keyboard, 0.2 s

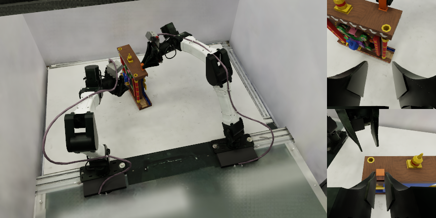R -97 895 988, -89 19 -42, -43 0 90, 15. L -193 940 896, 63 34 70, 75 0 -67, 50. Camera 1148, 0 78 62, 100 0 0

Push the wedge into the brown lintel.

R> r1 s1 x15
